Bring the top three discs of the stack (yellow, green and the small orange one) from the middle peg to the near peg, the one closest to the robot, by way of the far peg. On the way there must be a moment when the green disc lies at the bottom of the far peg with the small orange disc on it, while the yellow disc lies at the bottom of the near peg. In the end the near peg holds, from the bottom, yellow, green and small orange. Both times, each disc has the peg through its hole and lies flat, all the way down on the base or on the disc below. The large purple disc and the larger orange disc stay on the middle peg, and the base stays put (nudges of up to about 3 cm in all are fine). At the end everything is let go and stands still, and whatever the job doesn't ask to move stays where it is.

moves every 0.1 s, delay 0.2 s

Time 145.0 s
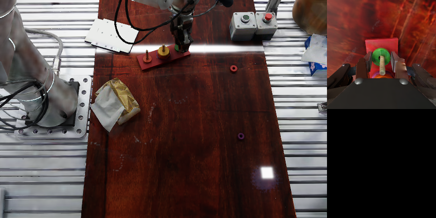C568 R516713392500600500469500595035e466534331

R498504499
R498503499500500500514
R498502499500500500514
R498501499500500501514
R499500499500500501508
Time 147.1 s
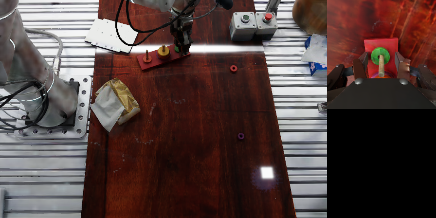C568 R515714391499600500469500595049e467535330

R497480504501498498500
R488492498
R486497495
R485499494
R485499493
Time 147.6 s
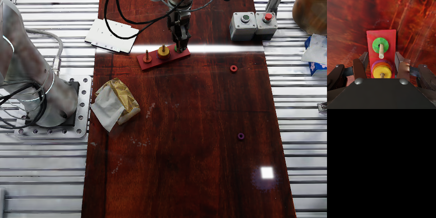C568 R513706390500600500468500595049e459531327

R485499494
R487500495
R487500494
R486500494
R485499494500499499500
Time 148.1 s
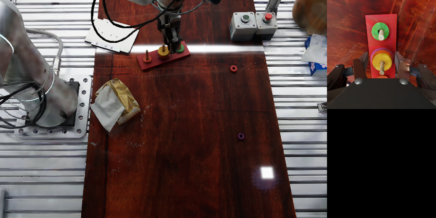C568 R506706388500600500468500595049e455528327

R485499494
R484500492
R487500493
R487500494
R487499495
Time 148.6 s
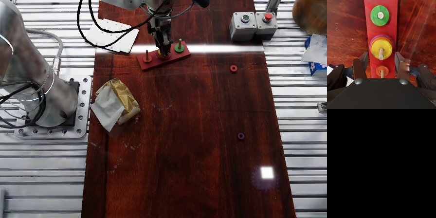C568 R500706385500600500467500594049e451527327

R485499494
R485499494
R486500494
R488500494
R492500496
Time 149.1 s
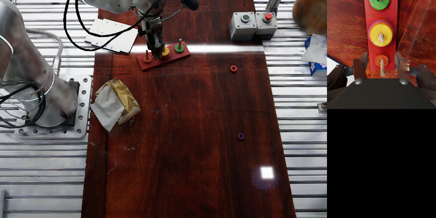C568 R493706383500600500467500594049e446525327

R494502497500499500500
R494504498
R493506496
R493507495
R496507496
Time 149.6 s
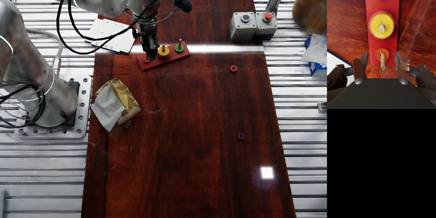C568 R490707382501600501466500594049e445524327

R498507497
R499507498e510504497
R498507497e510504496
R498506497
R499506497
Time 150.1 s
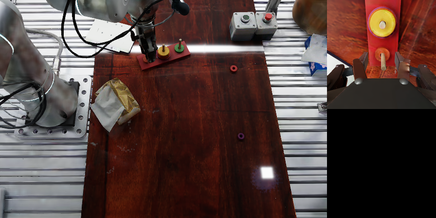C568 R489710381501600500465500594049e448525328

R499505498
R499505498
R499504498
R499504498
R499503499
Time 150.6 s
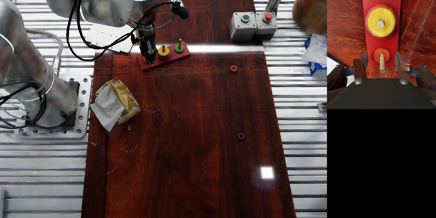C568 R488712381500600500466500594049e451526328

R499503499e506503494
R499503499e506504493
R500504499
R500503500500500500500
R500503499
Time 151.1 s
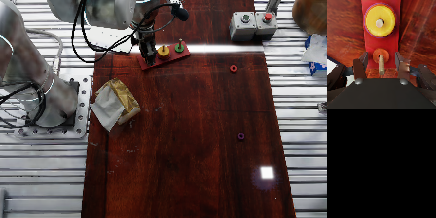C568 R488713381500600500466500594049e453527327

R500503499
R500502499e504503493
R500500499e502502491
R500499501500500500460
R500499502500499500460
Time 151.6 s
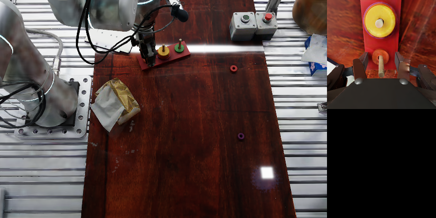C568 R488714380500600500465500594049e454528326

R500500501500500500460
R500500501500500500471
R500500500500500500471
R500500500500500500471
hold
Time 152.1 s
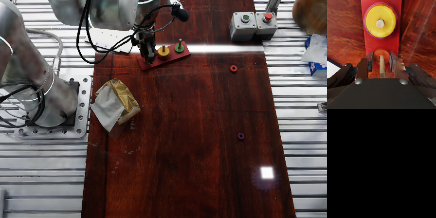C568 R488714380500600500465500594029e454528325

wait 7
R502495502
R503491503
R503488505
R503487505
R502487503
R502487504
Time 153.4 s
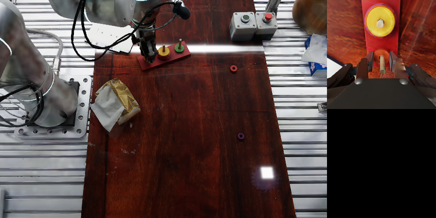C568 R488712380499600499466500594029e452527323

R502487504e486496490
R502487503e486497490
R502487503
R503487503
R503486503
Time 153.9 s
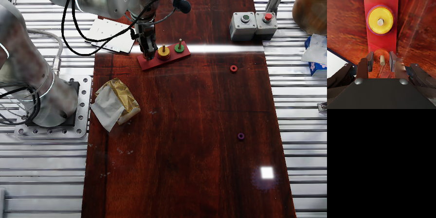C568 R488706380499600499465500594029e445526320

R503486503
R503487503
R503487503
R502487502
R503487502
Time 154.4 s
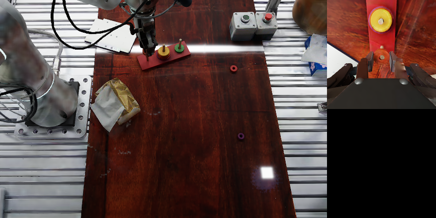C568 R488701381499600500465500594029e438524318

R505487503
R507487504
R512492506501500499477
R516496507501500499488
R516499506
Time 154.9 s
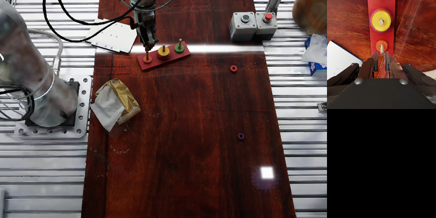C568 R490696381500600500465500594007e433522318

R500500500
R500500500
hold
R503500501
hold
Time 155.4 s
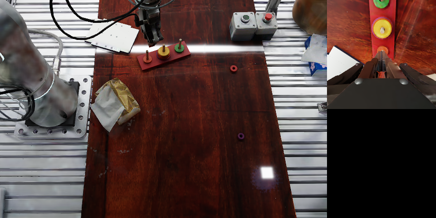C568 R492695383500600500465500594000e435523317

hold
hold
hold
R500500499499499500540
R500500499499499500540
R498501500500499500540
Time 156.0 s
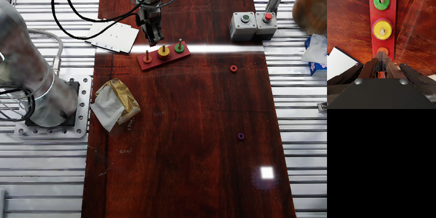C568 R493695383500600500465500594001e435523317

R497502498500500500527
R495503497500500500513
R495502497
R496502496
R497502497
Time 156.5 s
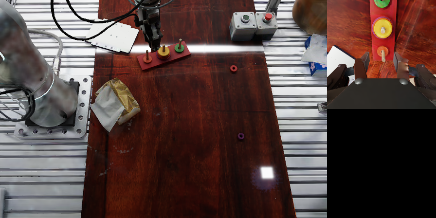C568 R492696383500600500464500593044e435523318

R497502497
R497502497
R498501498
R498501498
R498501498
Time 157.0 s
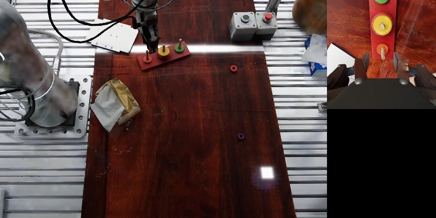C568 R490697382500600500464500593044e435523318

R498501498
R498501497
R498501498
R497502497
R497502497
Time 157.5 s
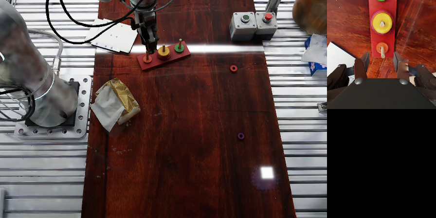C568 R489697381500600500464500593044e434523318

R497502497
R499501498
hold
hold
hold
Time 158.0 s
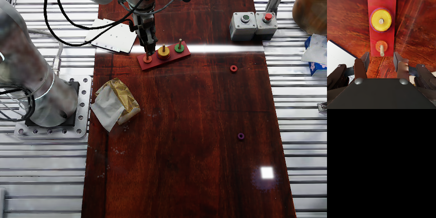C568 R489698381500600500464500593044e435523318

hold
R500506500
R500512500
R497516497
R496516496
R496515496
R497514497
R497513496
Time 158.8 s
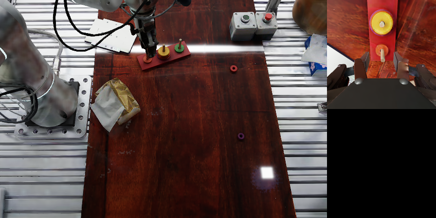C568 R489703381501600500464500593044e441524319

R498512497
R498511497
R498509497
R498507497
R498506498
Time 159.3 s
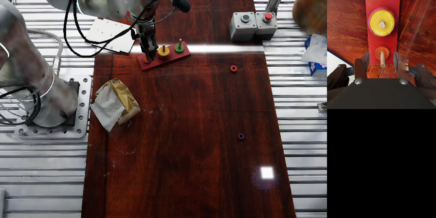C568 R489708381501600500464500593044e447526321

R498506499
R498507499e510505495
R499507498e510505493
R499506498
R500505498
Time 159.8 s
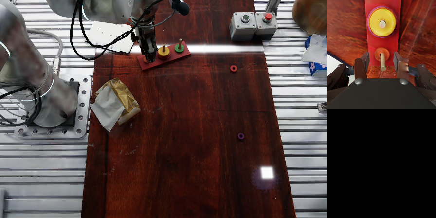C568 R489710381501600500464501593044e450527321

R500504499
R500504499
R499504499
R499504500
R499504499e507505492
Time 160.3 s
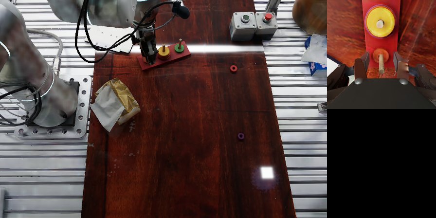C568 R489712380501600500464500593044e453529320

R499504499e507505491
R500503500
R500503501
R500503500
R500503500
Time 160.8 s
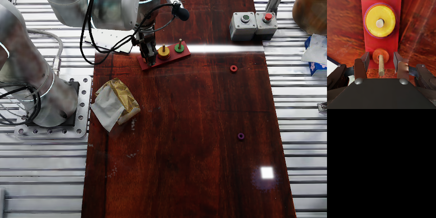C568 R488714380500600500464500593044e455530318

Re504504492
R500500501e503504490
R500499501501500501460
R501499502501500500460
R501500501500500500460
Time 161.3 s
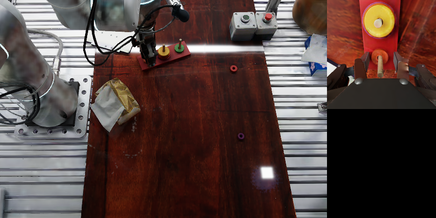C568 R488714380500600499464501593043e457531317

R500500500500500500470
R500500501500500500470
R500500501500500500470
hold
hold
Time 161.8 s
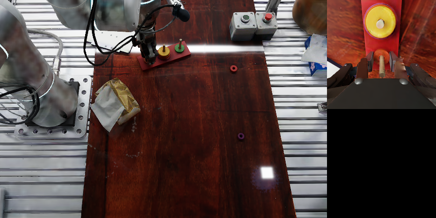C568 R489714380500600500464500593029e456531316

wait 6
R501496501
R502492502
R503488504
R503487504
R503487503
R502487502
R502487502e486497491
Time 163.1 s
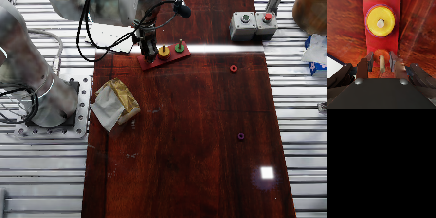C568 R489711380499600499465500593029e453530315

R502487502e487497490
R502487503
R502487503
R503487503
R503487502
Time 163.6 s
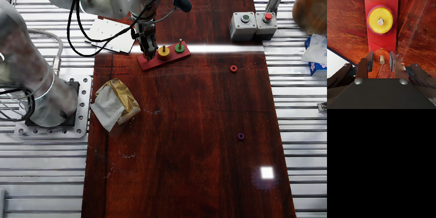C568 R488705380499600500465500593029e447528312

R503487502
R502487502
R502487502
R503487501
R505488502
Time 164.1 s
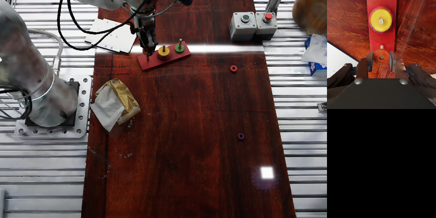C568 R488700381499600500464500593029e440526310

R507488503
R512492505
R516496507
R517499507
R516500505
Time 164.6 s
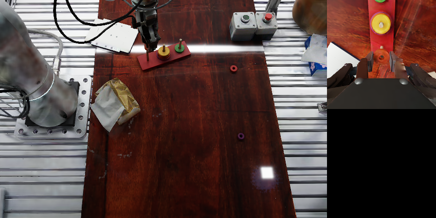C568 R491696382500600500464500593029e437526309

R516501504
R516501505
R516501505
R516500505
R516500505
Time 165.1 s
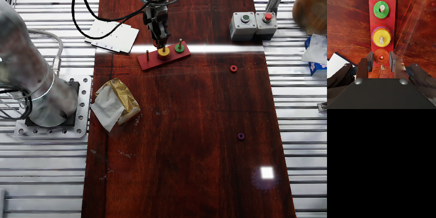C568 R498696385500600500464500593029e444528309

R516501505
R516501505
R515501504
R511501502
R510501502
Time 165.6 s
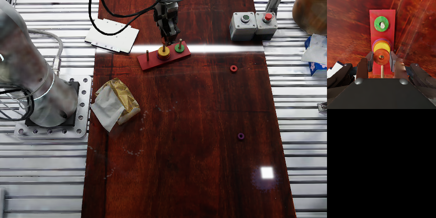C568 R505696387500600500464500593029e450530308

R510501502
R512500503
R511500503
R510500503
R509501502
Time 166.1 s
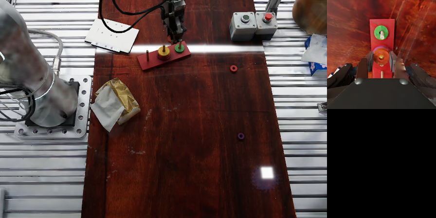C568 R510696389500600500464500593029e454532309

R508501501
R508501501
R507501501
R506500501
R505500500
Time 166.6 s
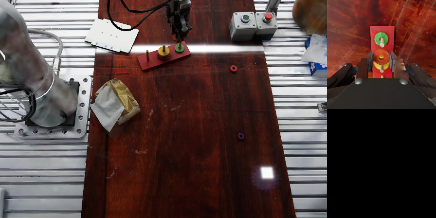C568 R513696390500600500464500593030e457534309

R505501500
R505501500
R504502500
R503503500
R502503499
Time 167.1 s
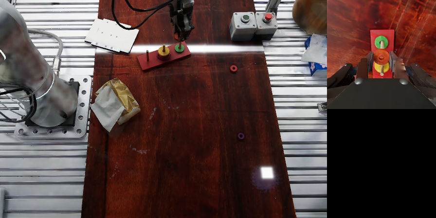C568 R515696391500600500464500593030e459534309

R502503499
R502503499
R502503499
R502503499
R502504499
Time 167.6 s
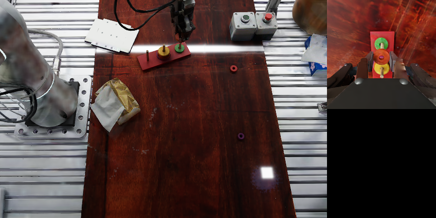C568 R516697391500600500464500593030e460535309

R502503500
R502503499e502499505
R502503499
R502502498
R502501498
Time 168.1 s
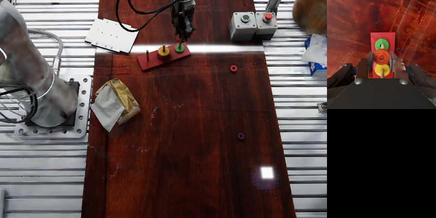C568 R516699392500600500464500593030e461535310

R502500499
R502500499
hold
hold
hold
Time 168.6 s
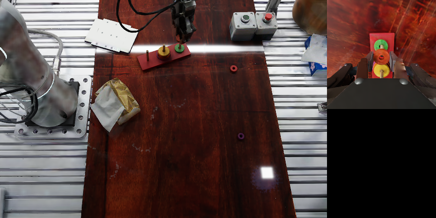C568 R516699391500600500464500593030e461535311

hold
R499500499
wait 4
R499501500
hold
R499502500
R499502500
R499502500
R499502500
R499502500
R499503500
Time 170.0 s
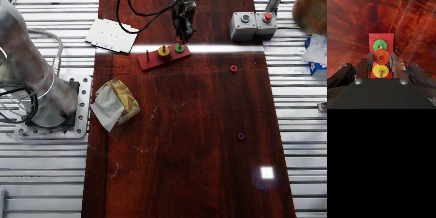C568 R517699391501600500464500593029e461535311

R499503501
R500500500
R500500500
hold
hold
hold
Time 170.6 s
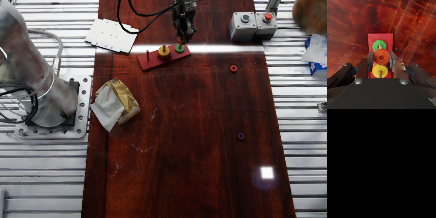C568 R517700391501600500464501593029e461535311

hold
R498500501
R496500500
R498500500
R500502500
hold
R500501501
R500501501
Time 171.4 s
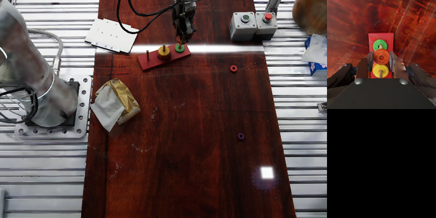C568 R517700391500600500464500593029e462535311

R499501502
R498501502
R498501502
R498502501
R497503500
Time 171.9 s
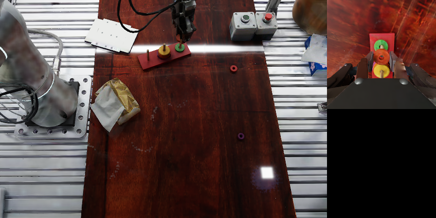C568 R517700392500600500464500593029e462536311

R498504498
R498504498
R499505497
R500505497
R500505497
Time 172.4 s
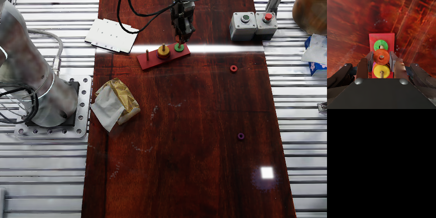C568 R516701392500600500464500593029e463536311

R500504499
R501504500
R502504501
R501503500
R501503500
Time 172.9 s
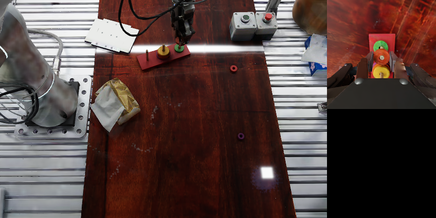C568 R516703392500600500464500593029e464537312

R501503500
R500504500
R500500500
R500500500
hold
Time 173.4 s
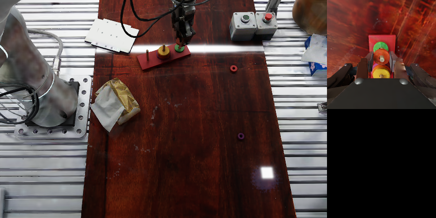C568 R516704392500600500464500593029e465537312

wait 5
R500503500
R500506500
R498508498
R497509497
R497508497
R497507498
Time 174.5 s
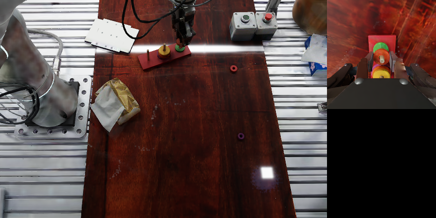C568 R517705392501600500464500593029e466538312

R498507498
R498506499
R498506498
R499505499
R498505498
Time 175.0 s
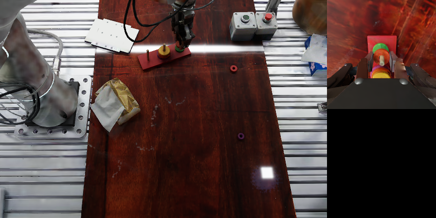C568 R516708392501600500464500593029e468539313

R499504499
R499504499
R499504499
R499504499
R499504499
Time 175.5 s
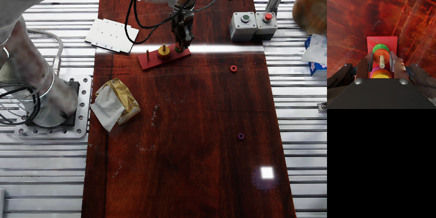C568 R516709392501600500464500593029e469540313

R499504499
R499504499
R499504499
R499504500
R500504500
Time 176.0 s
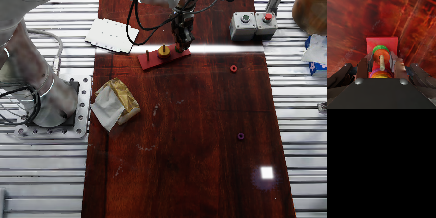C568 R517711392501600500464500593029e470540314

R500503499
R500502499500500500515
R500501499500500500515
R499501499500501500515
R499501499500501500507
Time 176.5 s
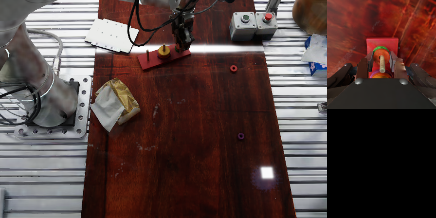C568 R517711392501600500464500593033e471541314

R499501499
hold
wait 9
R500492500500500500510
R500484500500500500510
R499483501500499500509
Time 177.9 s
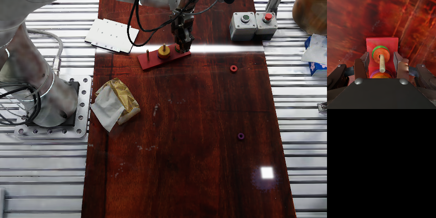C568 R516712392500600500464500593045e471540314

R498485502
R492492500
R488496497
R484499495
R485500494
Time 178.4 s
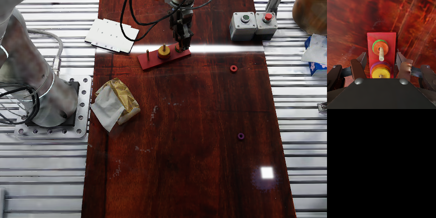C568 R514706391500600500464500593054e466537312

R490500496
R490500496
R491499497
R490499497
R490499497
